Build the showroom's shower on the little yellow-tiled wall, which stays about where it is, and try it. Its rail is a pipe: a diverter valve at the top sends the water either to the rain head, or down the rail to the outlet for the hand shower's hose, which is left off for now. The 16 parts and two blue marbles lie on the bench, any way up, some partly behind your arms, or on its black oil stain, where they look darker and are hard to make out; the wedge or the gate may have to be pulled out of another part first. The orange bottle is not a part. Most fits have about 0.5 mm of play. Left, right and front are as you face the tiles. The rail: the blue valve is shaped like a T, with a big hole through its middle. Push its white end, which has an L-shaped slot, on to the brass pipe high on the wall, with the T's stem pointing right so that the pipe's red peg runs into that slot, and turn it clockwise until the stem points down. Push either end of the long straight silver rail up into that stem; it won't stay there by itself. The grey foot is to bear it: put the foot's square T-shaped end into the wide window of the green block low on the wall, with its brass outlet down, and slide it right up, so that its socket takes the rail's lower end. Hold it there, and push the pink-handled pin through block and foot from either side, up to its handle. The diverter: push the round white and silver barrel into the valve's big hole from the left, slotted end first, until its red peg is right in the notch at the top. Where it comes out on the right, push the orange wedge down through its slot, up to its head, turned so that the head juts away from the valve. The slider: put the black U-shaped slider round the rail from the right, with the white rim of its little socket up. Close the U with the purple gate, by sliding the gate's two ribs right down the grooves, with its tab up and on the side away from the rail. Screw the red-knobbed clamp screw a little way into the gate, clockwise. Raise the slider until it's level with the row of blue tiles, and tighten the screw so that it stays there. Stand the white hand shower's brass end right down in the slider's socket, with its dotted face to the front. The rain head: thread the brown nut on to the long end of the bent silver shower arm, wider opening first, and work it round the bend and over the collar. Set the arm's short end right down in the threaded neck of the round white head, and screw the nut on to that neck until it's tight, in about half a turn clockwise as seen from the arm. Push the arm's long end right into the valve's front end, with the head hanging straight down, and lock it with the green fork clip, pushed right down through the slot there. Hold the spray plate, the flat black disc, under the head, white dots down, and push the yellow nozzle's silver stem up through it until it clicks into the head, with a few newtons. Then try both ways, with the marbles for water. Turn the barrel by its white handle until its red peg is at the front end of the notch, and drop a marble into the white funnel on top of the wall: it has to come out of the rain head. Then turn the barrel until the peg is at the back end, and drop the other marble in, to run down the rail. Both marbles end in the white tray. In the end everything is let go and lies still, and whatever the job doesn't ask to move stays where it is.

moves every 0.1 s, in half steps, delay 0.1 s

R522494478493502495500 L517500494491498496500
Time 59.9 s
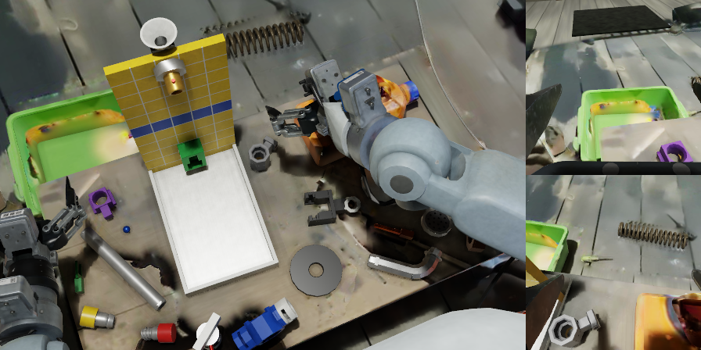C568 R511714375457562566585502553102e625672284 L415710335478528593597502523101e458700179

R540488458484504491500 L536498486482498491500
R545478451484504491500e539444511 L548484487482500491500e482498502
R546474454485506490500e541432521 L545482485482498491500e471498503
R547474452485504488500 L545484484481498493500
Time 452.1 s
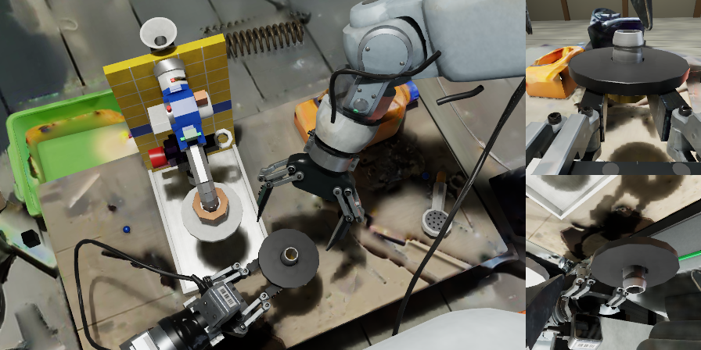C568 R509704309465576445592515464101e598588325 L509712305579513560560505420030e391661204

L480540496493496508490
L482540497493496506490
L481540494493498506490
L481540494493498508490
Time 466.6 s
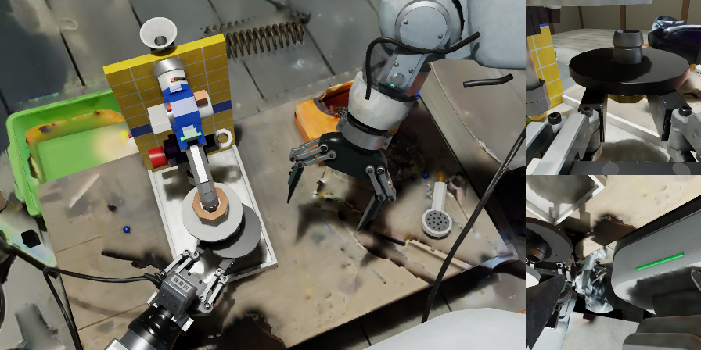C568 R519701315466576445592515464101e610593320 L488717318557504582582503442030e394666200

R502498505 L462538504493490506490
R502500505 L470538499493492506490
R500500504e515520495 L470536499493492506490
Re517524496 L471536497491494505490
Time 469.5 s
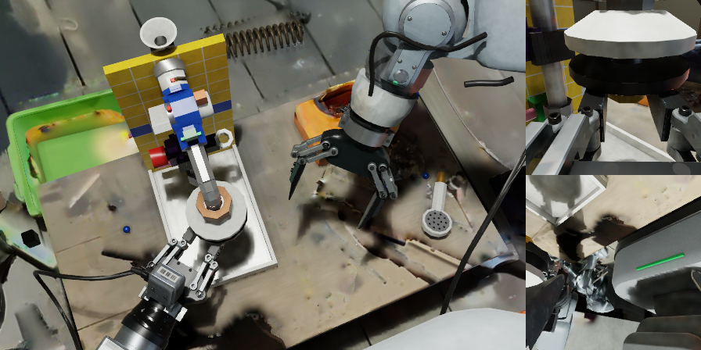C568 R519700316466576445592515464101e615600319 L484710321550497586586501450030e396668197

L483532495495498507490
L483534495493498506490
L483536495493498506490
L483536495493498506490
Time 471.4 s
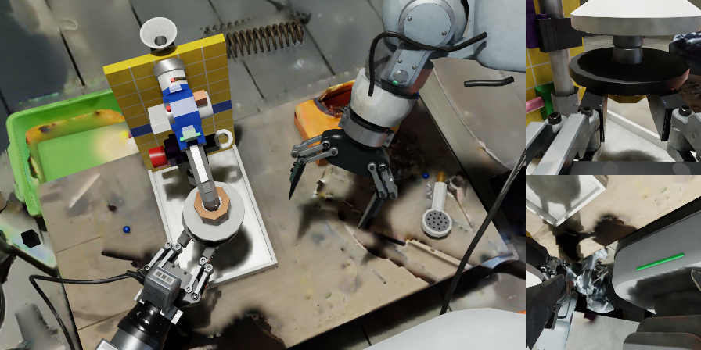C568 R519700316466576445592515464101e615600319 L482713321549500587587501451030e395667196

hold
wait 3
L504498501502500501490
L509494504504498500490
L507494503
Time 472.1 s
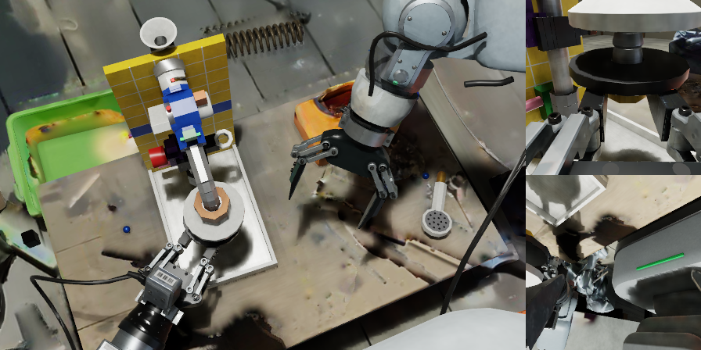C568 R519700316466576445592515464101e615600319 L482714321549500587587502451030e396667196

L504494501
L499492502
L499490502e504504489
L499488502e505504487
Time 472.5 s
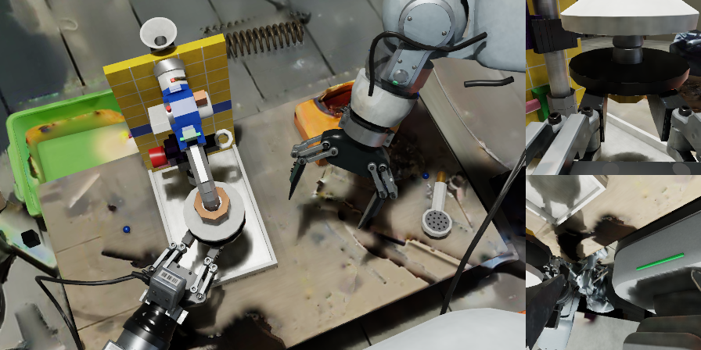C568 R519700316466576445592515464101e615600319 L483713321548499587587502452030e396668196

L500488500
L503486499
L501490498
L499494497
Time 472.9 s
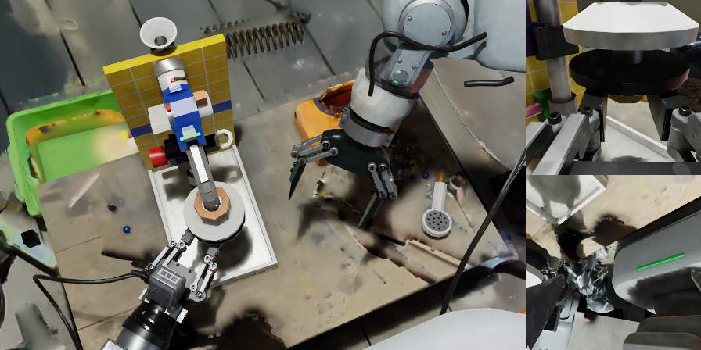C568 R519700316466576445592515464101e615600319 L483712321548499588588502452030e397669194

L498496499
L498496499
L498496499
L498496499
L498496499
L500496500
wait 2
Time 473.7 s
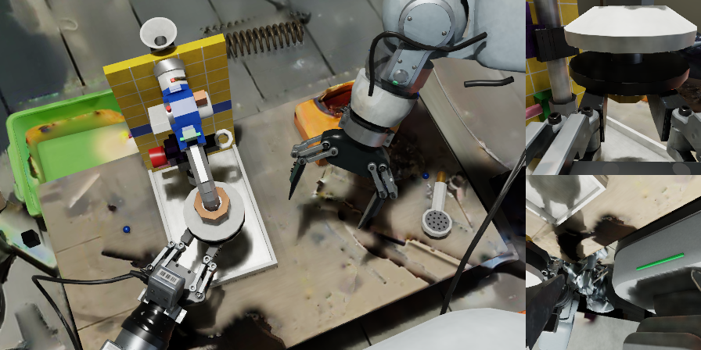C568 R519700316466576445592515464101e615600319 L483711321548499588588502452030e397668194

hold
L500490500
L500484500
L498482499
L499482502
L499484502
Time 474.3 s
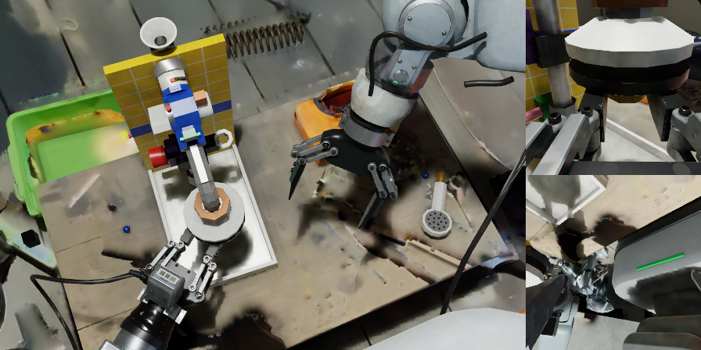C568 R519700316466576445592515464101e615600319 L483709321549499587587502452030e396667194

L499484502
L499490502e505504493
L499494504e505506493
L499496502
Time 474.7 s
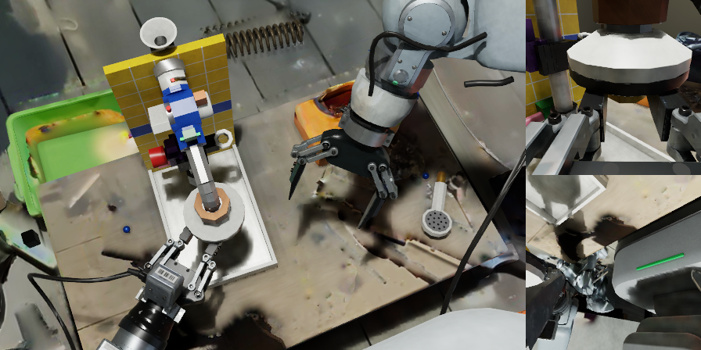C568 R519700316466576445592515464101e615600319 L483708321549499587587502451030e396667193

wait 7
L499502502
L499506502
L497508501
L497508501
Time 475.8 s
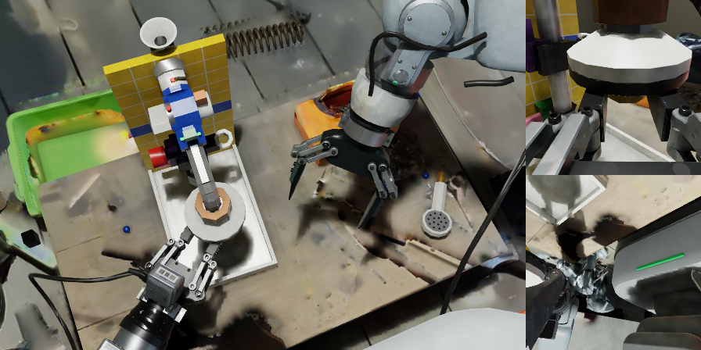C568 R519700316466576445592515464101e615600319 L484708321549499587587502451030e397668193

L498508499
L496508499
L496508499
L496508500
L496508500
L496508499
L496508499
L496508499
L496508499
L496508499
L498508499
L498506499
L498506499
R505508504498514495500 L498506499499500504514
R509518510494530489500 L498506499499500504513
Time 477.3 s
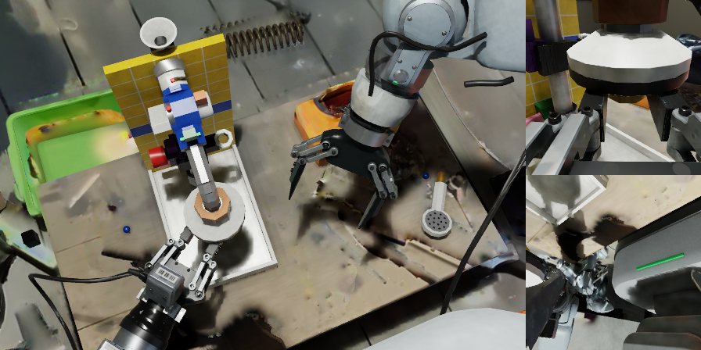C568 R519701316465576445591515462101e615600319 L483708321548498587587502452030e397667192

R512522507492534488500 L490506483497500501511
R515522506492534488500 L481502467
R515520506491534490500 L480504460
R512520507493534491500 L485504462
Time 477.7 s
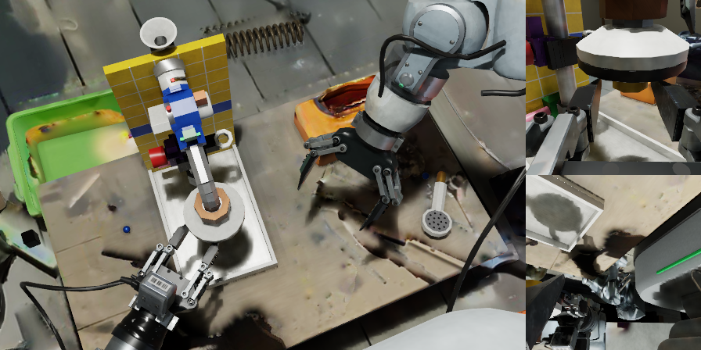C568 R522705319459577451580505440101e620602316 L480708317548499588588503452041e395665190

R512520507494534489460 L492502471
R513520505492534488460 L496502479e503494477
R513520505492534488460e529520477 L517508472503510514500e504496480
R515520506492534488468e529520477 L534518462504516527500
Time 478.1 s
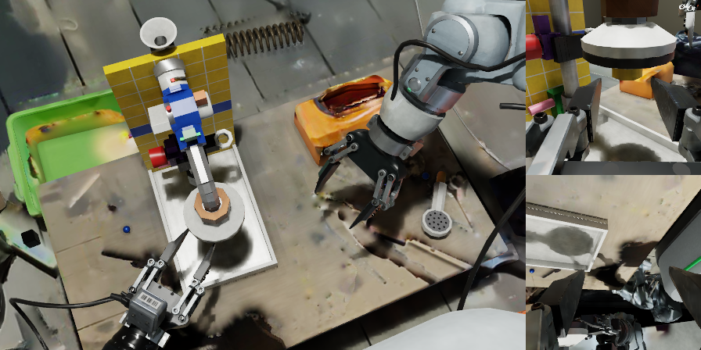C568 R525710322454579459562495421066e625604312 L479709312549500587587505451041e394661187

R511518504493534491480 L540518464505518530500
R513520505494534489490 L541512467507520531500
R516520504492534488500 L543506474507520531492
R516518504494532489500 L540498480508518529492
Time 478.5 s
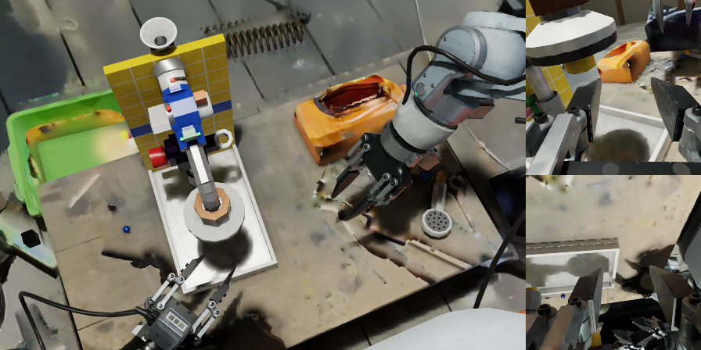C568 R528714325451581468538487409040e630607307 L487712306559508580576526441040e394659185

R516520504494534489500 L540490486508520529494
R514518503494534489500 L539488490509520532500
R516518504494534489500 L535480499512518530500
R516518504493534491500 L534476501512518529500
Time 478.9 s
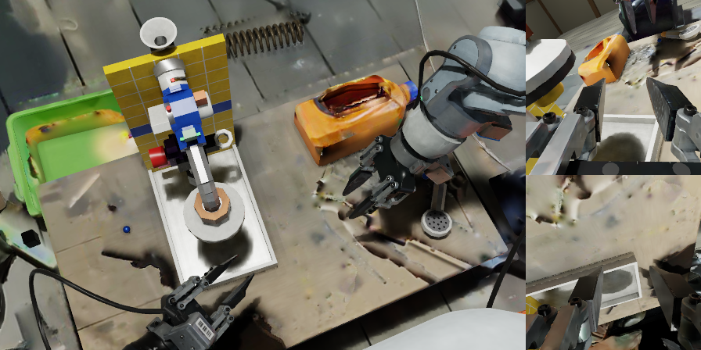C568 R531718327451584477512480403040e634609303 L494712303567518572559546434034e392657187

R518518503493532491500 L530476506512518530500
R519520501492532488500 L528474511512518530500
R519518501492534488500 L526472515514518529500
R518516503494534489500 L524472516516516530500
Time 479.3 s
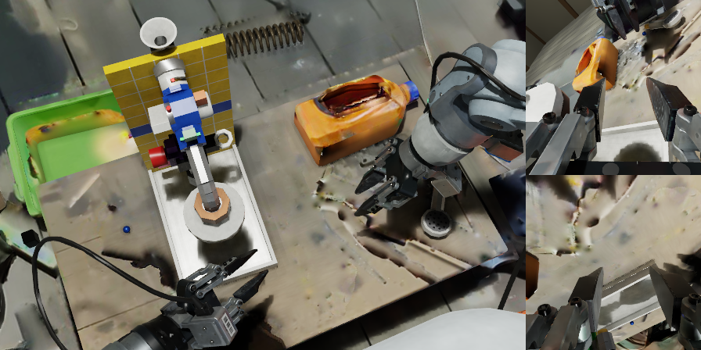C568 R536722329453587485485476404040e637612299 L500708305570528565538562432034e391657191

R517516505496534490500 L521474517514516529500
R518516503494532489500 L520472519514516529500
R519516501494532489500 L515474521516514530500e503516531
R520514504494534489500 L516474519516514530500e505516532
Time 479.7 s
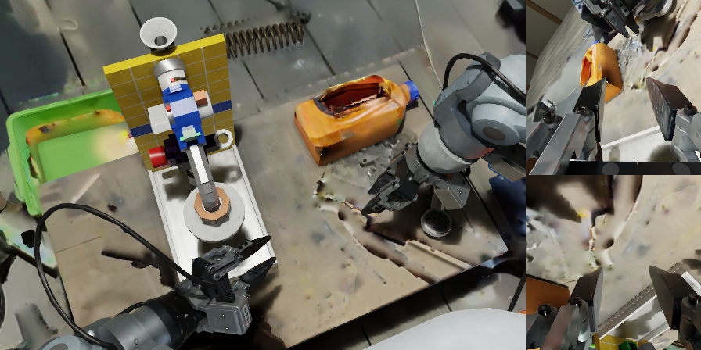C568 R540726331458591493459474412040e639614296 L503705308570538561515575436034e390659197

R521514502494534489500 L516474519516514530500
R522514504494532489500e499492502 L514474519518514531500
R523514503494532489500e497488503 L513476516518514531500
R526514506494532487500 L514478514516514530500
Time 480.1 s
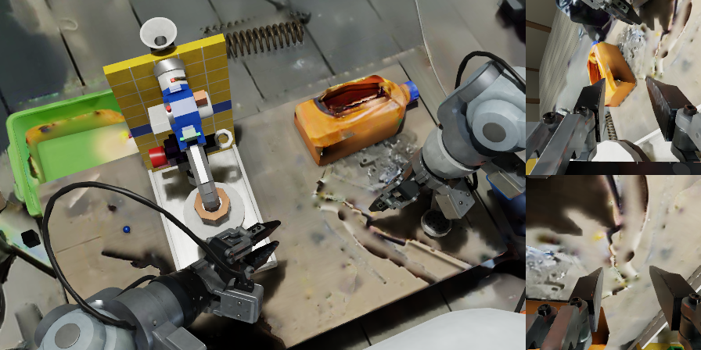C568 R545729333465594498436475428040e639614295 L505701312566547559490583445034e391661205

R525512503494532487500 L514478514516512530500
R525510503496534490500 L515478512516512530500
R528512500496534490500 L515478510518512531500
R530512499494534489500e495490507 L513478511518512531500
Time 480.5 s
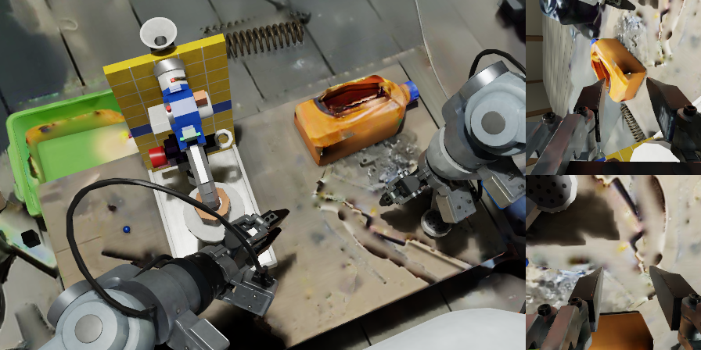C568 R551731335473596503417479448040e639613296 L507697316559554560467584457034e392662215

R530512499492532488500e492486510 L514478508516512530500
R531510504494532487500 L512478509518512531500
R535508505496534488500 L512480507519512529500
R534508501494534489500 L513482505518512531500
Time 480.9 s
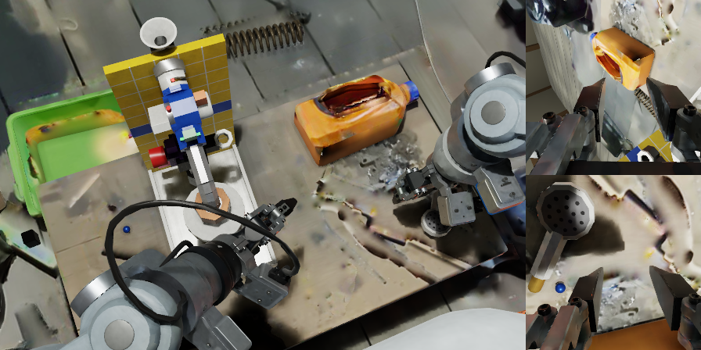C568 R558734336483598504405485471040e638612297 L508693319551559563445578471034e393662226

R534508501494534489500 L514482503518512531500
R536508506496534490500 L514480503519512529500e518500552
R535506503496532490500 L510486502516510526500e517502543
R532506502495528491500 L509488499512508520500
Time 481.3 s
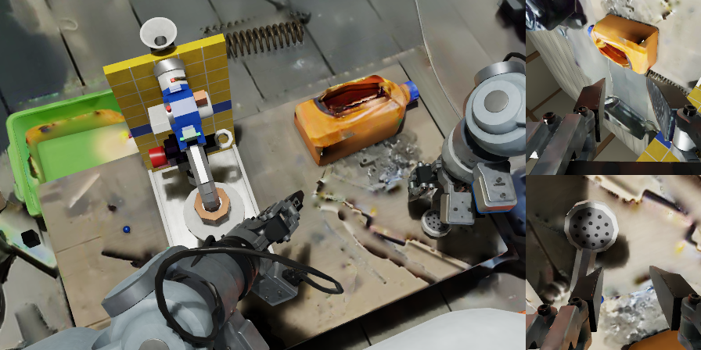C568 R565735336491600503400491496040e638612297 L509690320542560567427567485034e396661236

R523504501497522492500 L507492499509506516500
R521502502498518495500 L505494498506504511500
R516502498498514495500 L505496498504502506500
R517502500498514495500 L503498499502502505500
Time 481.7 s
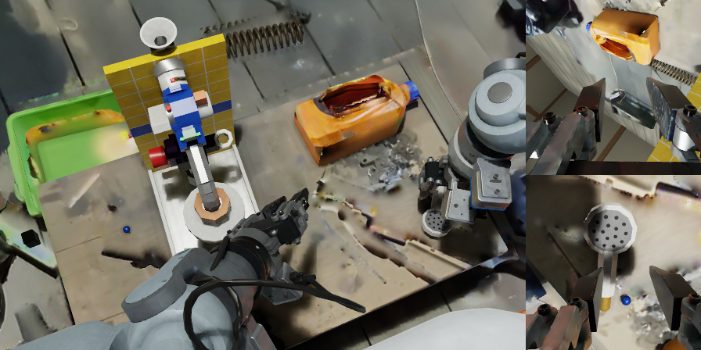C568 R569736336496600502401496512040e638612297 L510688321538560570421560491034e398661241

R515502500498514495500 L503498497
R511502500499508497500
R509502499499506497500
R512502498497510497500
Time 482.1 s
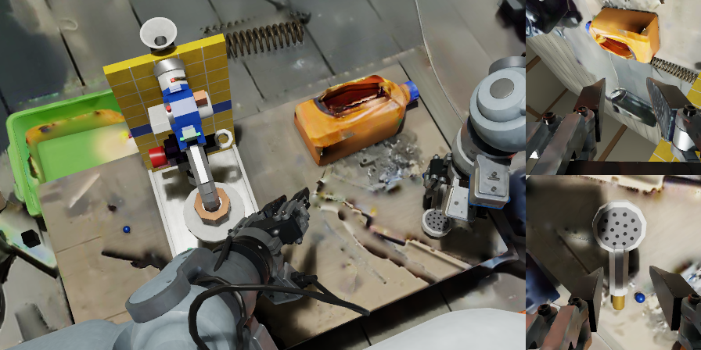C568 R572736336499600501402499520040e638612297 L511688321538560570420559492034e398661243

R508502497499506497500
hold
hold
R501502496
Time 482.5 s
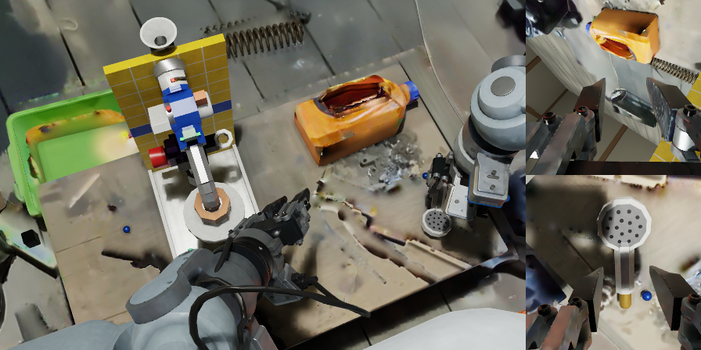C568 R573736337500600501403500523040e638612297 L511688321538561570420559492034e398661243

R501502496
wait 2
R500516496
R498532495497500501500
R502538494
R505534498
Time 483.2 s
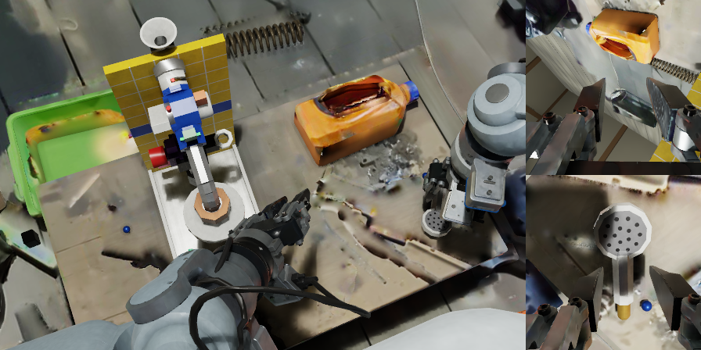C568 R572740336499600500403499523040e637611299 L511688321538561570420559492034e398661243

R504528500
R504522501
R504516501
R502512501
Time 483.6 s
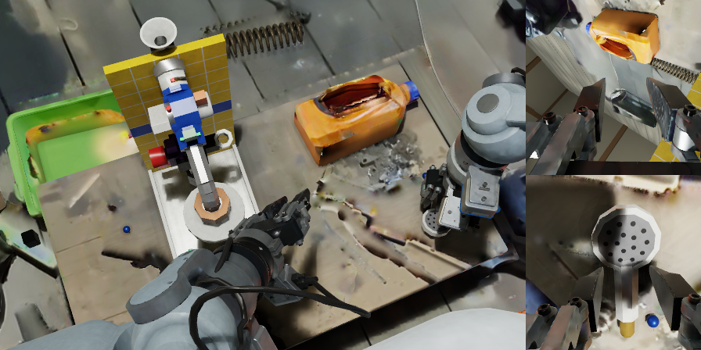C568 R573745335499600500403499523040e634611303 L511688321538561570420559492034e398661243

R501506503501500498460
R501502503501500498460
R501500503500500500472
R501500503500500500481
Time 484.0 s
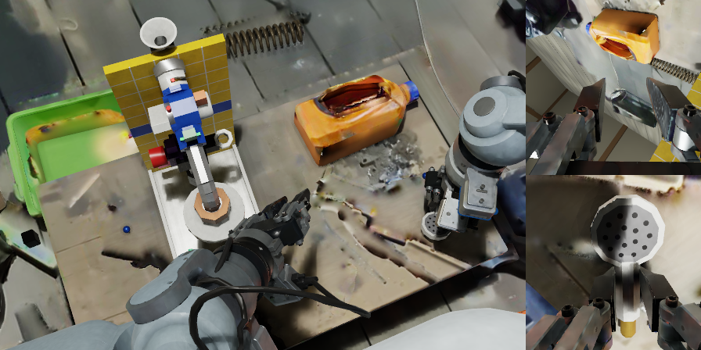C568 R573746335500600500403500523020e633611304 L511688321538561570420559492034e398661243

R501500503500500500481
R501500503500500500481
R501482503
R501466503
R495460502
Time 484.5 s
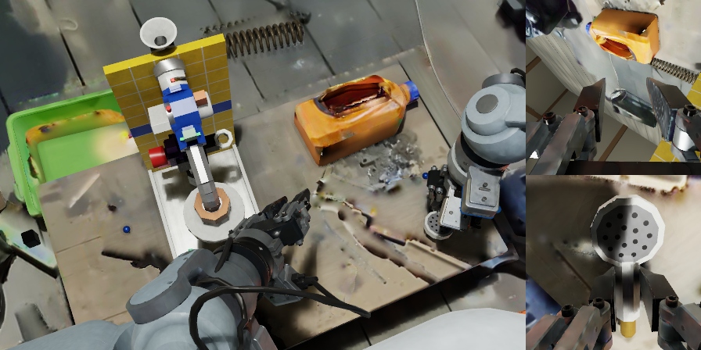C568 R574744335501600499403501523020e634611303 L511688321538561570420559492034e398661243

R492462503
R492472503
R491480505
R495488502
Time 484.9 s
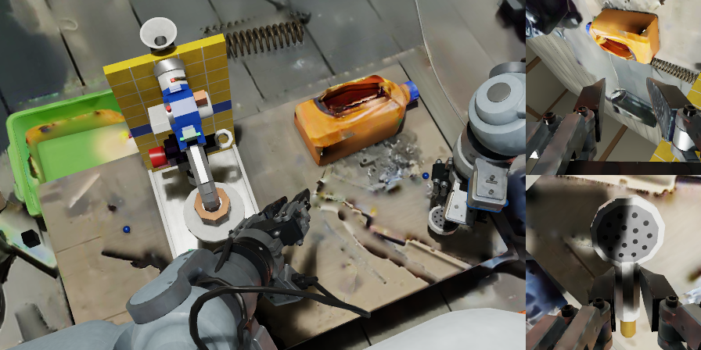C568 R574739335501600499403501523020e637611298 L511688321538561570420559492034e398661243

R495494502
R495496502
R495496502
R495496502
R497496503
R496496505
R497498503
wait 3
R474480496498512510490
R452464492494524521490
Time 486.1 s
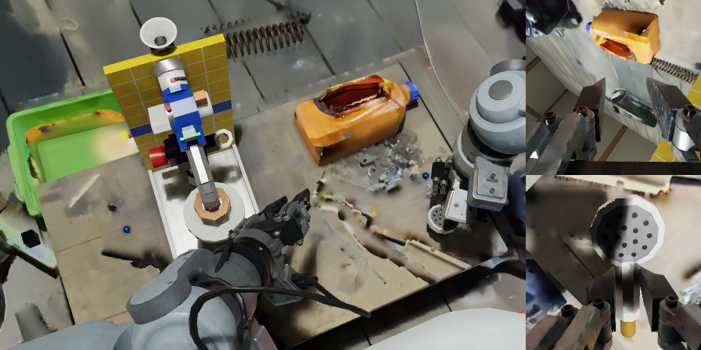C568 R572737335499600499403499525020e638612297 L511688321538561570420559492034e398661243

R440454493494526526490
R441454496495526524490
R440454493495526524490
R440454493494526526490
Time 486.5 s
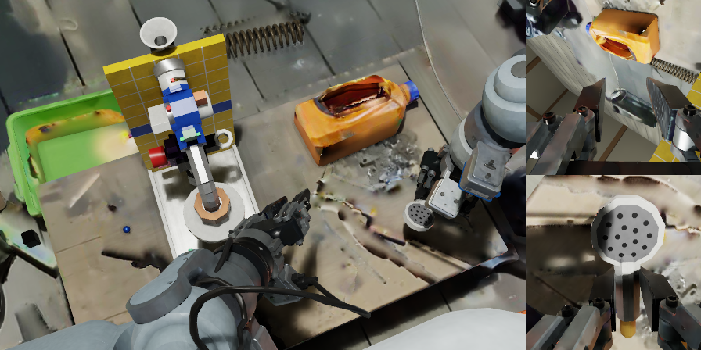C568 R561729333481598496411485543020e642615291 L511688321538561570420559492034e398661243

R438456493494526526490
R437456496494526526490
R435454496492526525490
R434454498492526525490
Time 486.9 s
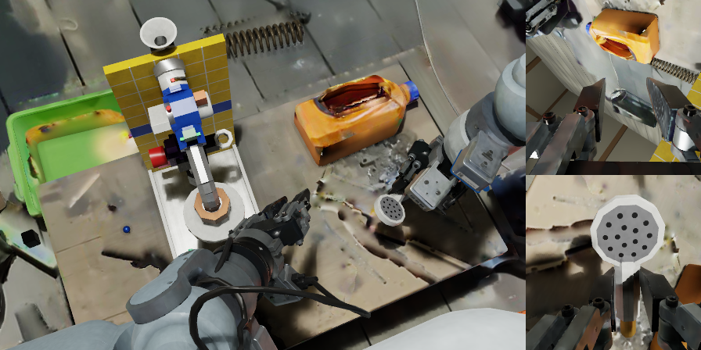C568 R548720331463593496426473561020e645618285 L511688321538561570420559492034e398661243

R434456499492524525490
R432458499490524524490
R435460500491524522490
R442464500493520519490
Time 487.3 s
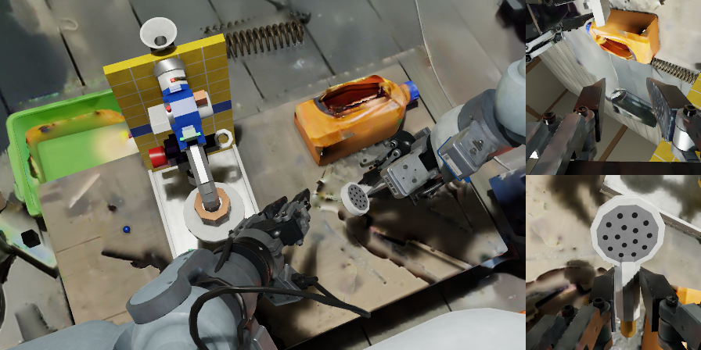C568 R534711331446584499444466576020e645619284 L511688321538561570420559492034e398661243

R455472499494514515490
R463478500496510511490
R470482501496508509490
R473486498495506507490
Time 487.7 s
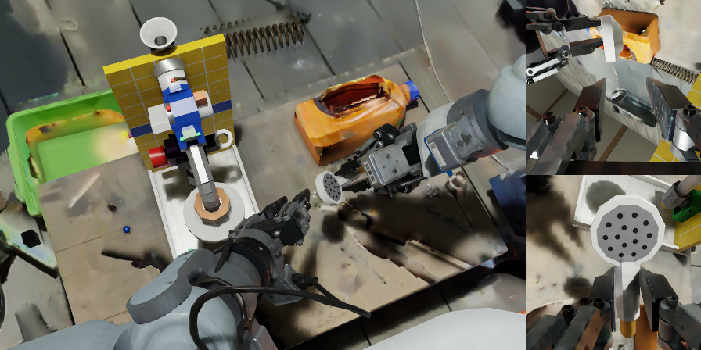C568 R525705332438578501457464583020e645619285 L511688321538561570420559492034e398661243

R479490498495506507490
R484492498498504506490
R488496497499504504490
R489496496497504503490
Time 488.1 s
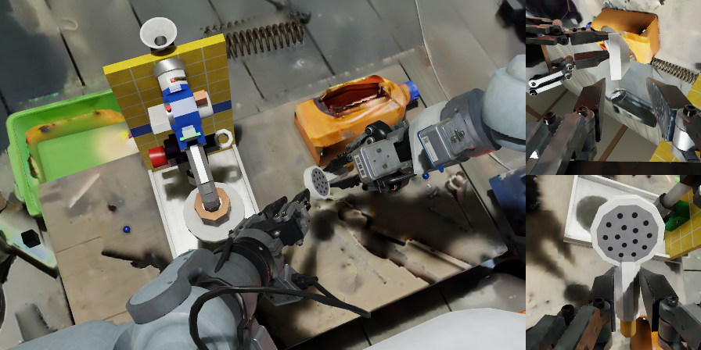C568 R521703332434575503462464585020e644617286 L511688321538561570420559492034e398661243

R487494495497504503490
R486494497497504503490
R488496497
R494498498
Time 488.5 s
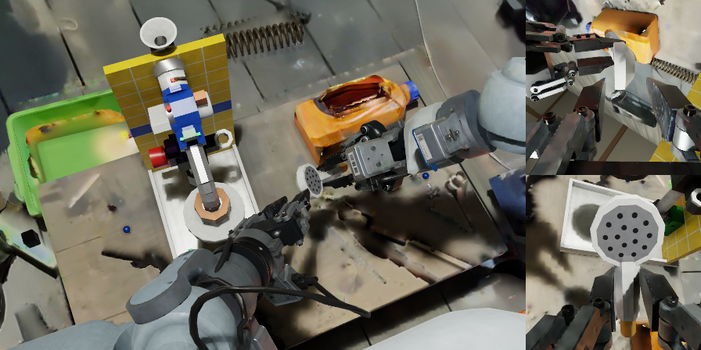C568 R518702332433574503465465587020e644617287 L511688321538561570420559492034e398661243

Re501508496
hold
hold
hold
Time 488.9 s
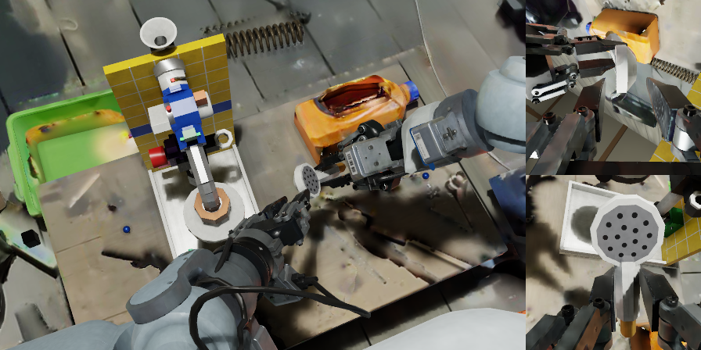C568 R518701332433574503465465587020e644617288 L511688321538561570420559492034e398661243

hold
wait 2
L504510512502502501500
L508518523503502499500
L505520519
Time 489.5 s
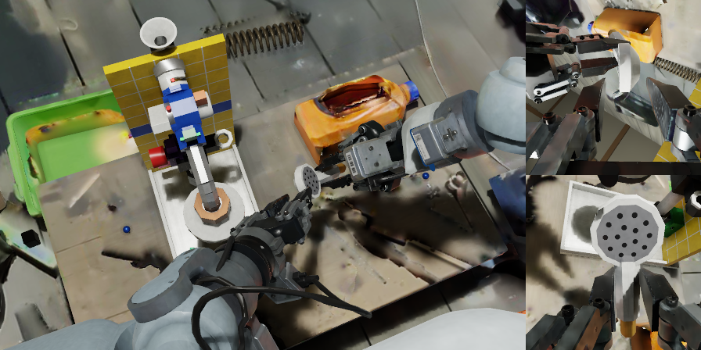C568 R518701332433574503465465587020e644617287 L512688322539560570420559494034e398661243

L503520514
L505516515
L505516515
L503512510
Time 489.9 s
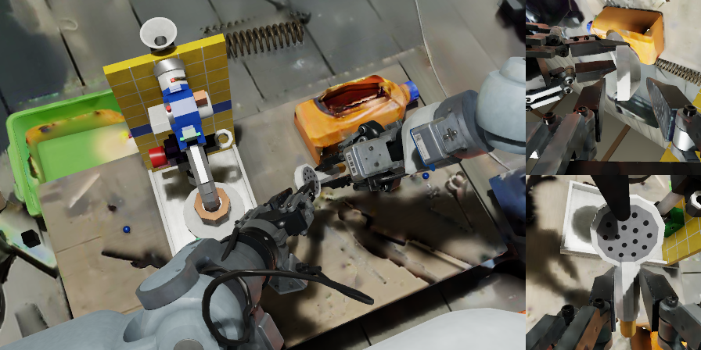C568 R518701332433574503465465587020e644617287 L513691325539559570420559494034e399662244

L503512508
L503512510
L504512510
L503510510
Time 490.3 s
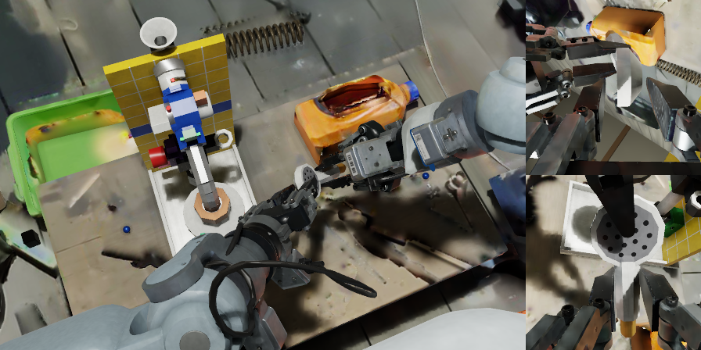C568 R518701332433574503465465587020e644617287 L514692327539559570420559494034e401663245

L504510506
L500508504
L499506502
L497504501501500498466
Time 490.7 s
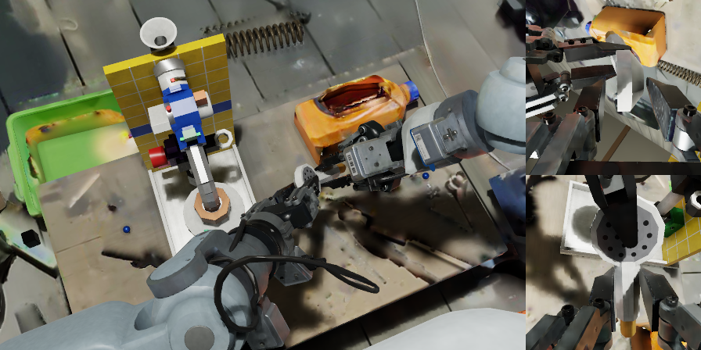C568 R518701332433574503465465587020e644617287 L514693328539559570420559494034e401663246

L497504501501500498466
L498504499498500499478
L500500500498500499481
L500500500500500500481
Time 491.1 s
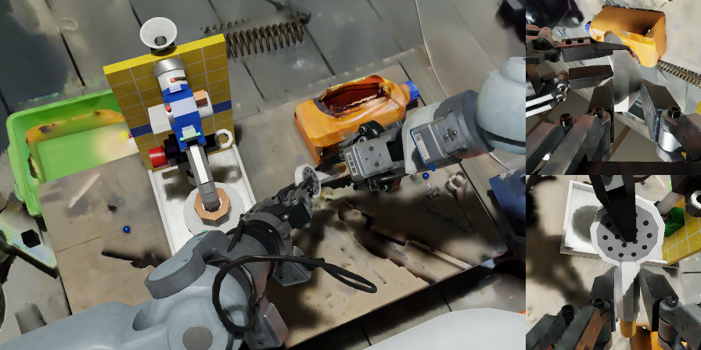C568 R518701332433574503465465587020e644617287 L514694328539559570420560494020e401663245

L500500500500500500481
L502500501
hold
hold
hold
